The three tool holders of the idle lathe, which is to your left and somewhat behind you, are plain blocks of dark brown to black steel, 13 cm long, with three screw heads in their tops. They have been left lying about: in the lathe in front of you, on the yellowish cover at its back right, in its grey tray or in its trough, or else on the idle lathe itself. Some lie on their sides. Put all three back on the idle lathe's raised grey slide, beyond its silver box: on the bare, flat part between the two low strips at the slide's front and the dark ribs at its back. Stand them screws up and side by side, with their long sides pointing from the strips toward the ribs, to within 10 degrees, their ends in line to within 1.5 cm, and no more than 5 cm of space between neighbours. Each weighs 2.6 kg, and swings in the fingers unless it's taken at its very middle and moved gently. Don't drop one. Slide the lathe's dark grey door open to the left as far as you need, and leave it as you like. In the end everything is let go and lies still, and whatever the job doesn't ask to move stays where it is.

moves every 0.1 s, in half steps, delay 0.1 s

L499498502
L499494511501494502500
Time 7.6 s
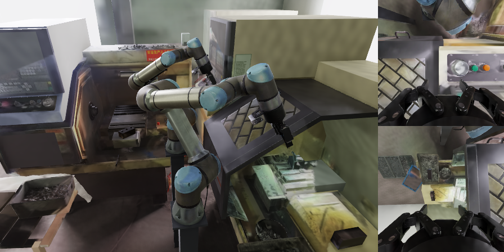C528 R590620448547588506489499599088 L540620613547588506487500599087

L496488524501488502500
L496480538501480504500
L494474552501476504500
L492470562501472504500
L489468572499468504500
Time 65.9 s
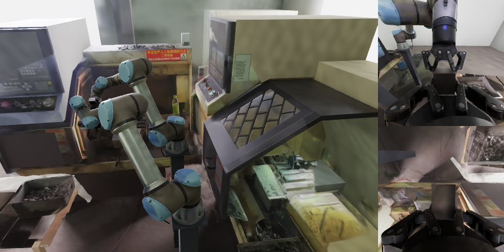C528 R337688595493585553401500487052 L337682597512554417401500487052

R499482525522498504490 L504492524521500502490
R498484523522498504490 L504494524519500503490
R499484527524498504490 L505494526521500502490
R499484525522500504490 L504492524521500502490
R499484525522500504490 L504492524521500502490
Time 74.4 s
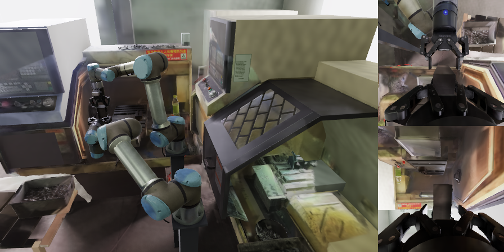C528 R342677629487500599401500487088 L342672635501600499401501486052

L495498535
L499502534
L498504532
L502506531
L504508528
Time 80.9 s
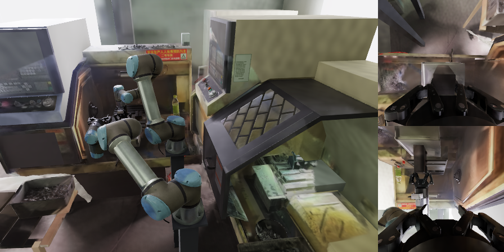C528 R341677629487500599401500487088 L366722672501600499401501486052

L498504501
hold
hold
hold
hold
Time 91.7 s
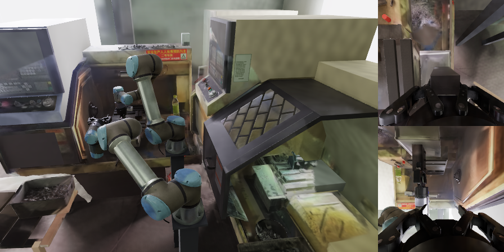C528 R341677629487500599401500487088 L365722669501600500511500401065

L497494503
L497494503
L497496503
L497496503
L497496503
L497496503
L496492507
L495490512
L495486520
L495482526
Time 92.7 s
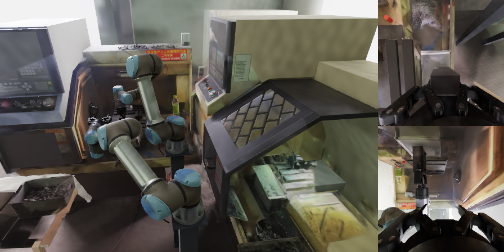C528 R341677629487500599401500487088 L365721670501600500511500401065

L494482531501502502490
L492482531
L495484533501506502490
L495482533501506502490
L495484533501508502490
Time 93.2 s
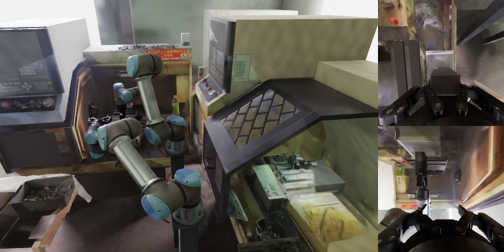C528 R341677629487500599401500487088 L364718676500600500509500400065

L492484531501508502490
L493486533501510502490
L493486535501512502490
L493488535501512502490
L493488533501514504490
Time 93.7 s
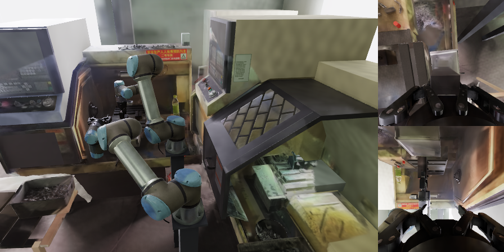C528 R341677629487500599401500487088 L363715683499600499501500400065

L495488533501514504490
L495488535501516504490
L494488537501516504490
L493490535501516504490
L493488533501516504490
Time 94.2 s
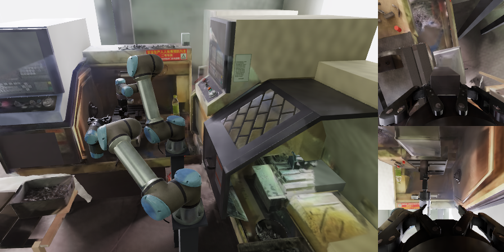C528 R341677629487500599401500487088 L362713690497600500490499401065

L493488533503516503490
L493488535503516503490
L493490535503516503490
L494488537501516504490
L493488535501516504490
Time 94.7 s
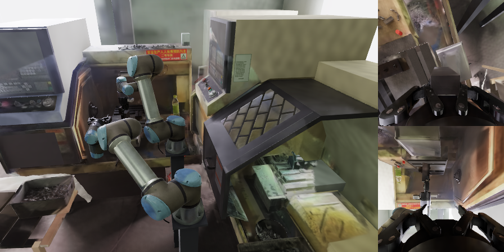C528 R341677629487500599401500487088 L361711697495600501477500403065

L493488535501516504490
L493488535502516501490
L493488535501516502490
L493488535503516503490
L493488535503516503490
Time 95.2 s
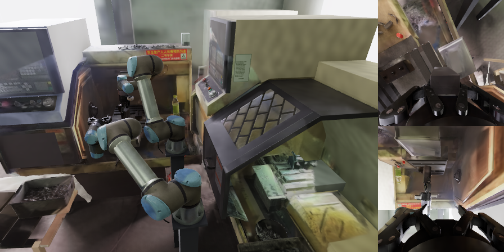C528 R341677629487500599401500487088 L360709704493600502465500406065

L493488535503516503490
L494488537503516503490
L495488535501516504490
L493488535503516503490
L492486538503516503490
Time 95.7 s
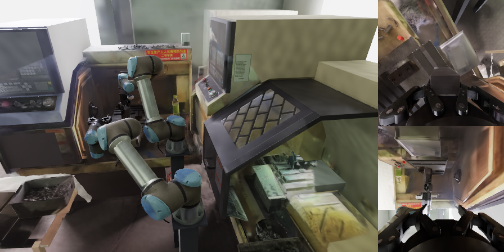C528 R341677629487500599401500487088 L359708711491600504454500411065

L493488535503516503490
L494486537503516503490
L493488535503516503490
L493488535503516503490
L494488537503516503490
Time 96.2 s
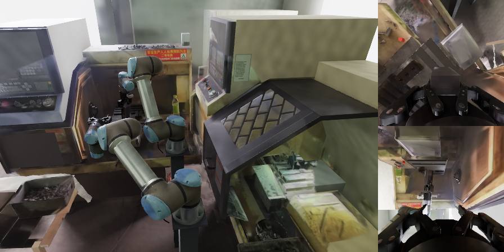C528 R341677629487500599401500487088 L358706718490599506443500418065

L494486537503516503490
L493488535502516501490
L493488535502516501490
L494488537505516503490
L496490537505516503490
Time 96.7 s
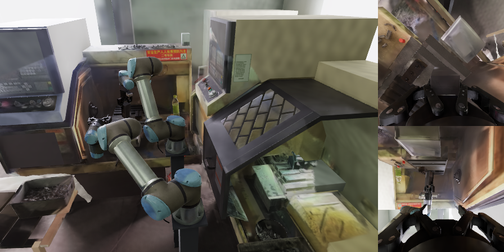C528 R341677629487500599401500487088 L357704725490599509434500425065

L496490537505516503490
L494492539503516503490
L494494537503516503490
L494494537503516503490
L494496537504516501490
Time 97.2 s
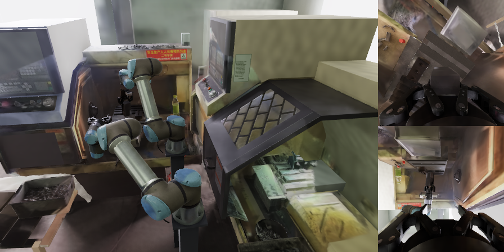C528 R341677629487500599401500487088 L356704732489599512425500434065

L494496539504518501490
L494500537504518501490
L493498535503516503490
L496502537505516503490
L494500539505516503490
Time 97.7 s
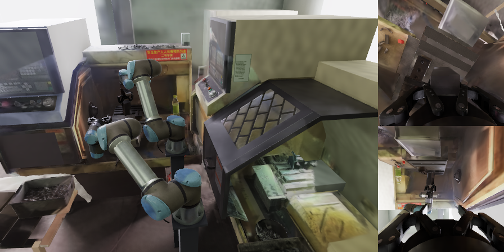C528 R341677629487500599401500487088 L355705739490598515417500444065

L494504537505516503490
L494502537505516503490
L495506535504516501490
L493506535504516501490
L493508535504514501490
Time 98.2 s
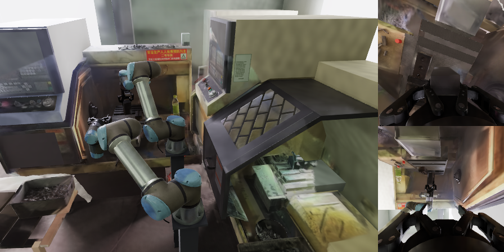C528 R341677629487500599401500487088 L354707747491598518411500455065

L495510533505514503490
L495508535505514503490
L495508533505514503490
L495508533504514501490
L494508531504514501490
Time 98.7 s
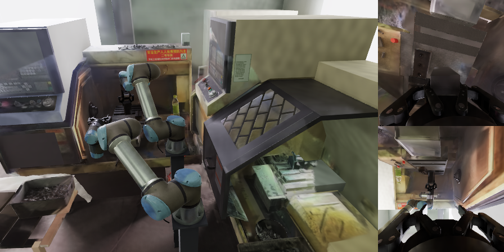C528 R341677629487500599401500487088 L354711753492597521406500465065

L494502524504510501490
L495502520502508501490
L495502520504508501490
L494502524504510501490
L497500518504506501490
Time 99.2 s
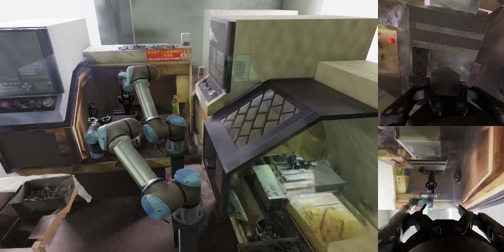C528 R341677629487500599401500487088 L353714757494597523404500473065

L496498516502504501490
L496500514502504501490
L497502518502506501490
L497498518502506501490
L498496515502506501490
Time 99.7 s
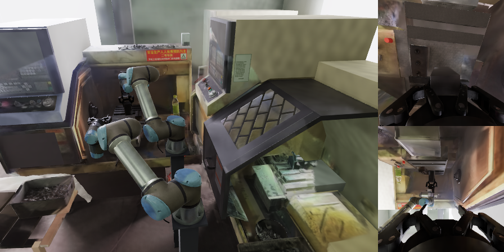C528 R341677629487500599401500487088 L352715760494597524403500477065

L498496515502506499490
L497498513
L497498513504504499490
L496496509
L497496511504504501490
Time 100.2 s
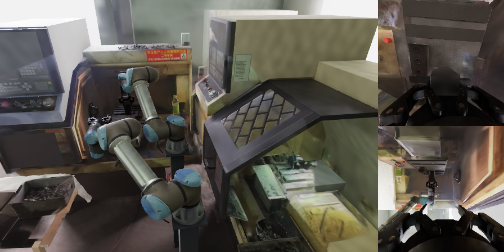C528 R341677629487500599401500487088 L352716762496597524402501480065

L497496511
L497496511502504501490
L497494511
L498496509
L499494511502502501490
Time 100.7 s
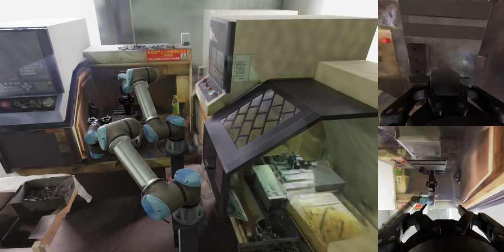C528 R341677629487500599401500487088 L352717763496597525402500482065

L499494511
L497494511502504501490
L497494511
L497494511504504501490
L499496511
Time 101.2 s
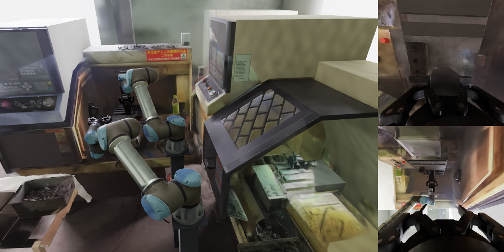C528 R341677629487500599401500487088 L352718764496597525401500484065

L497496511
L498496507
L498492507
L497492505
L497492505
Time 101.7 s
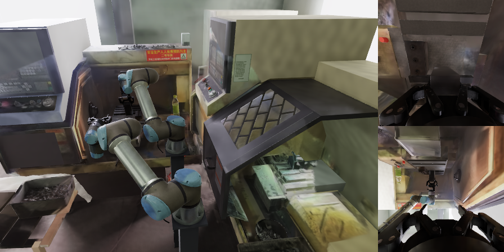C528 R341677629487500599401500487088 L352718765496596526401500485065

L497492505
L499492504
L499492504
L499492504
L497492505
L497494505
L497496505
L497496505
L497496505
L497496505
L499498504
L499498504
L499498504
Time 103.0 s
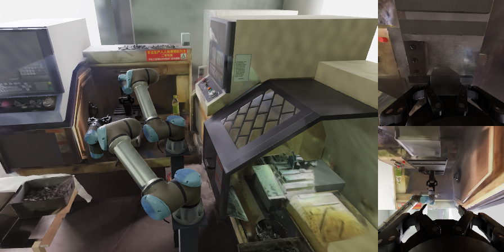C528 R341677629487500599401500487088 L352719765496596526401500485065

L497498505
L497498505
L497498505
L497496505
L499496504
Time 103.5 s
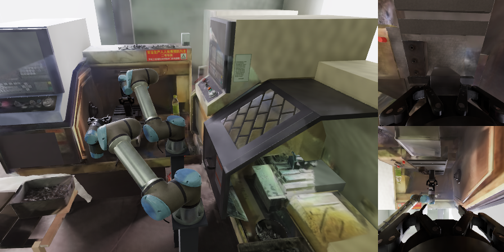C528 R341677629487500599401500487088 L352720765496596526401500485065

L499496504
L499498504
L497498505
L497498505
L497498505
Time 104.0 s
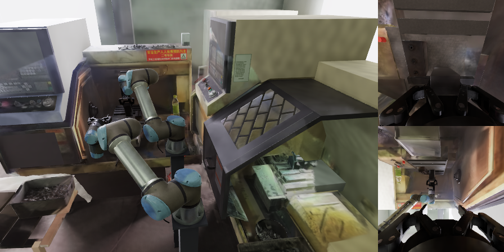C528 R341677629487500599401500487088 L352721765496596526401500485065

L497496505
L497496505
L499498504
L499498504
L499498502
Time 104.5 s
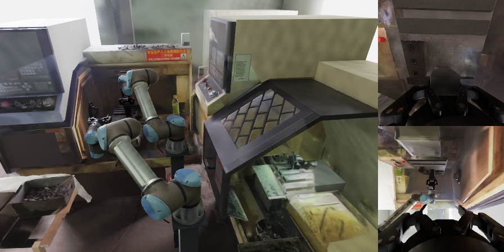C528 R341677629487500599401500487088 L352722765496596526401500485065

L499500502
hold
L500500500
hold
hold
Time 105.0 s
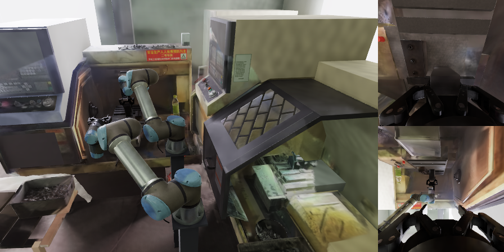C528 R341677629487500599401500487088 L352722765496596527401500485065

hold
hold
L500502494
L501502489502502499490
L502502479504502501490
L503504474506502500490
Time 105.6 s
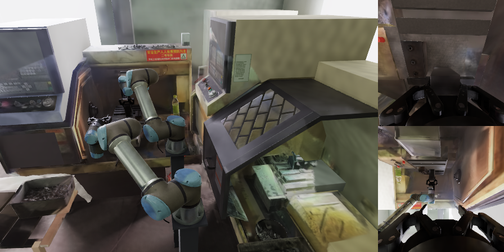C528 R341677629487500599401500487088 L352722764496596528401500486065

L505504467506500500490
L505506467508500500490
L505508465509500502490
L504508468509500502490
L504510468507500502490
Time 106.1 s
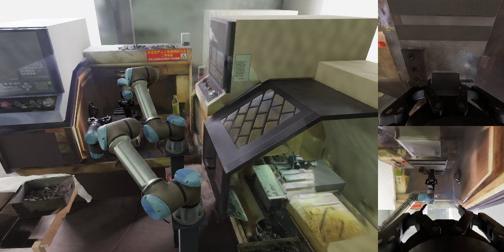C528 R341677629487500599401500487088 L353723758496594534401500486065

L504512468506500500490
L502514470507500502490
L502514470509500502490
L503516472509500502490
L503518472508500500490
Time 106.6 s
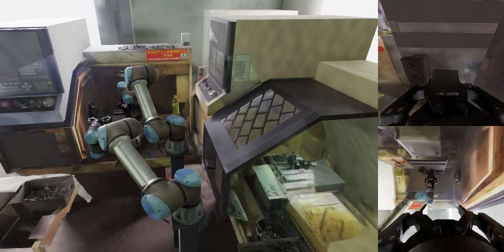C528 R341677629487500599401500487088 L354725751494591540401500486066

L502520477509500502490
L502522479509500502490
L502524485509500502490
L501526489509500502490
L500522494506500500490
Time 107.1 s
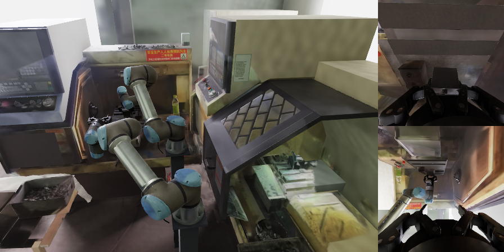C528 R341677629487500599401500487088 L355730746494589546401500486066

L501520498506500500490
L500518500506500500490
L500520500507500502490
L499514498
L499514498
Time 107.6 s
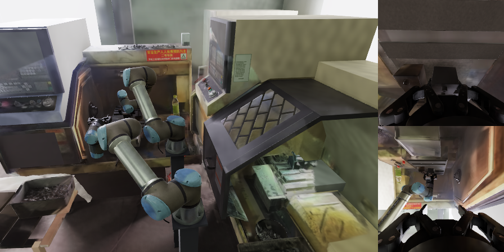C528 R341677629487500599401500487088 L355734745493586550401500486065

L499512498504500501490
L500514500
L500512500
L500512500504500499490
L500510500
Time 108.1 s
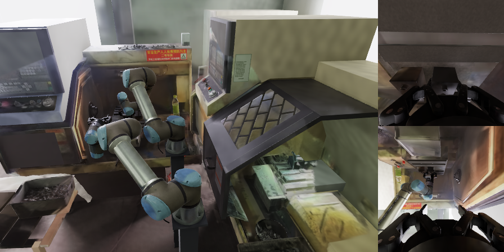C528 R341677629487500599401500487088 L355737744493585552401500486065

L500508500
L500508500
L501508498502500501490
L501510498
L501512496
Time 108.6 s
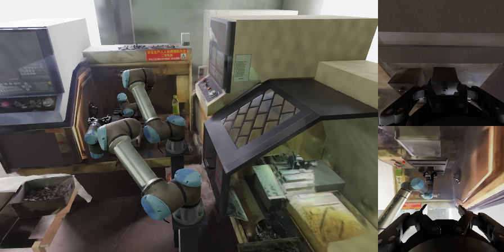C528 R341677629487500599401500487088 L355738744493584554401500486065

L501514496
L501516496500500500490
L503516495
L502518493
L504520491499500498490
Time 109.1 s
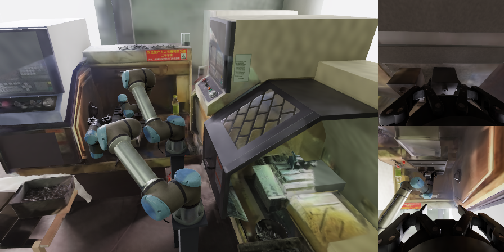C528 R341677629487500599401500487088 L355738745492583556401500486065

L504520491
L503522489
L503524489498500499490
L503526489
L503526489
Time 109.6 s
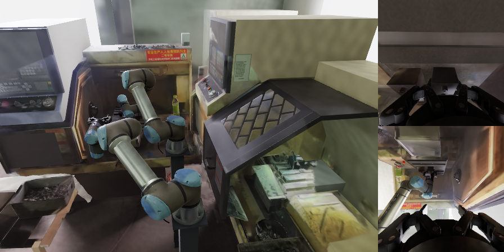C528 R341677629487500599401500487088 L355738745492582557401500486065

L500500500500500500490
L500500500
hold
hold
hold
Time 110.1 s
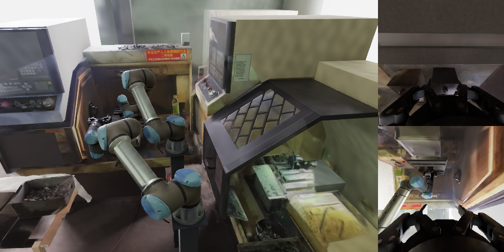C528 R341677629487500599401500487088 L355738744492582557401500486065

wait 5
L500502500
hold
hold
L500506500
L500508500
L500506500
L500500500
hold
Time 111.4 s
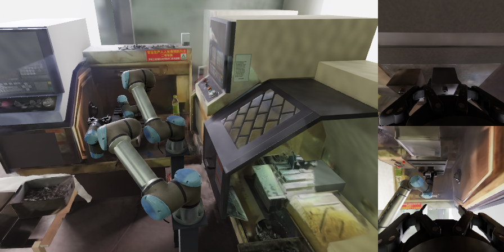C528 R341677629487500599401500487088 L355738745492581558401499486065

hold
hold
hold
L500500500500500500518
L500500500500500500518
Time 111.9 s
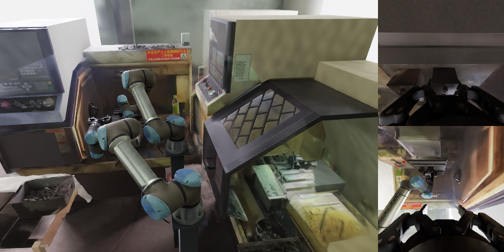C528 R341677629487500599401500487088 L355738744492581558401500486065

L500500500502500499518
L500500500500500500513
hold
L501504498
L502480493
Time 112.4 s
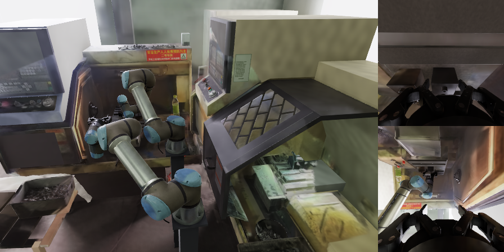C528 R341677629487500599401500487088 L355738744492581558401500486083

L503462487
L503428474
L504408468
L504390468
L505388472
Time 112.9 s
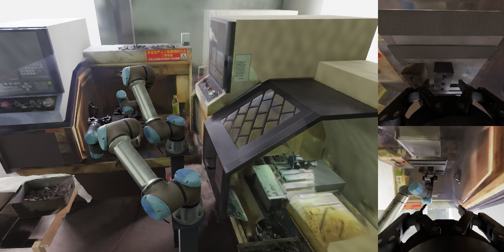C528 R341677629487500599401500487088 L355725740492581558401499486083

L504388476
L504386476
L504386476
L504386476
L504388476
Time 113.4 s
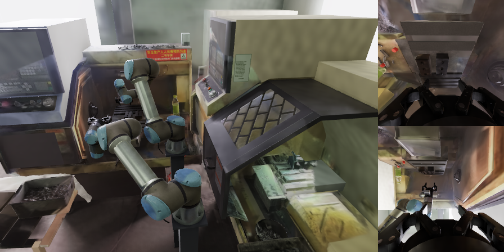C528 R341677629487500599401500487088 L356699735492581558401499486083

L504388476
L502386477
L502384477
L502384477
L504384476
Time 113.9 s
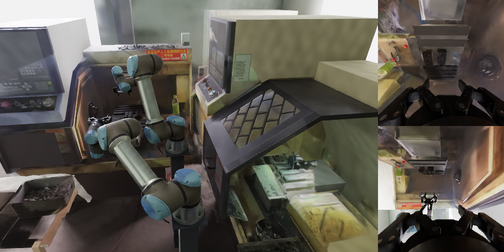C528 R341677629487500599401500487088 L357674730492581558401500486083

L502398479
L502410483
L501448489
L501476496
hold
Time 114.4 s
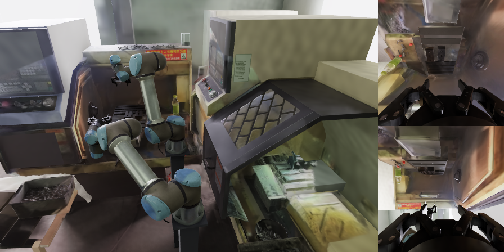C528 R341677629487500599401500487088 L357654726492581558401499486083

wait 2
R500496500
R500480500497498497500
R500456500494498493500
R502426499491498490500
R505406496490500488500
R512390490487498485500
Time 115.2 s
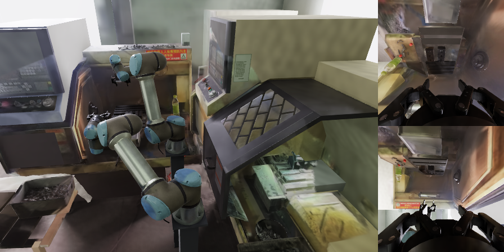C528 R341667629486506599401505486088 L357654726492581558401500486083

R519374480484498481500
R528364467481498478500
R542360455479498477500
R556360439478496475500
R571362420477496475500
